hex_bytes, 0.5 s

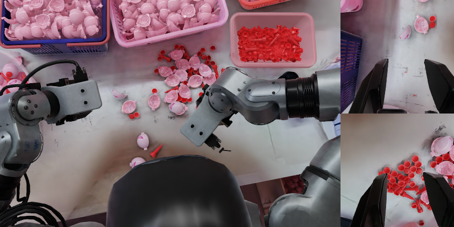R 84 629 101, -9 99 -9, -75 0 67, 38. L -171 591 129, 36 88 30, 21 24 -95, 41. Camera 725, 0 99 16, 100 0 0

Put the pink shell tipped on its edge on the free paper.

7FA8088008037FF8048C1916728A7C50A54FBE29A7
